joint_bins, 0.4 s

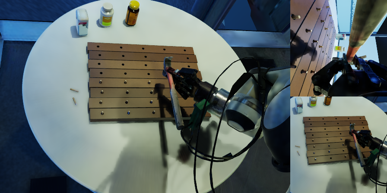R joints -37 34 7 -123 93 109 -64, 602 -83 136, 66 72 -20, 13 15 98, 24. Camera 105 192 850, 48 -22 -85, -6 -98 21

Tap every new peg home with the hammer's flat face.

125 130 126 132 124 124 130 0
